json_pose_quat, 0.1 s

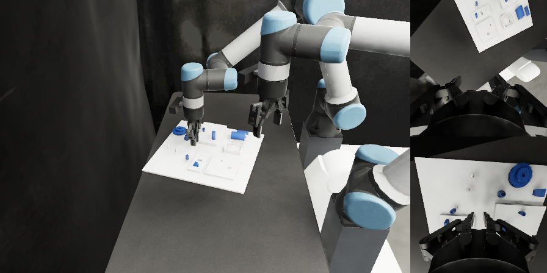R 552 -36 59, -2 0 -100, -21 -98 0, 25. L 321 252 298, -2 0 -100, -66 -75 2, 85. Camera 441 1030 771, 5 -84 -55, -100 -7 0
{"right": {"position": [0.552, -0.036, 0.059], "rotation": [0.000, 0.995, -0.103, -0.009], "gripper": 0.025}, "left": {"position": [0.321, 0.252, 0.298], "rotation": [0.006, 0.937, -0.350, -0.008], "gripper": 0.085}}

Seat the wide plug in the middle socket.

{"right": {"position": [0.569, -0.160, 0.064], "rotation": [-0.001, 0.997, -0.074, -0.001]}}
